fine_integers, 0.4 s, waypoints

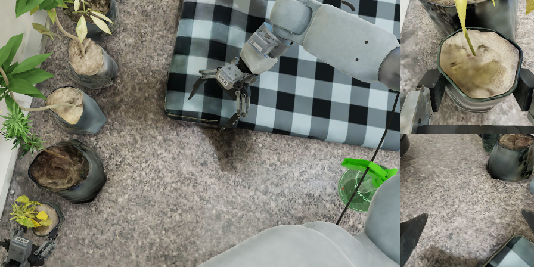R 380 -146 191, -21 82 -53, 97 26 0, 101. L 359 289 71, 60 -63 -50, -73 -69 -1, 58. Camera 115 4 1329, 20 -10 -97, -47 -88 0
38050,-14583,19124,-13621,-17708,-7540,10060,35863,28919,7110,22293,-9686,12910,5838

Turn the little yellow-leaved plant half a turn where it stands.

38049,-14566,19125,-13626,-17712,-7522,10120,35258,28703,7088,24270,-6604,13991,1786
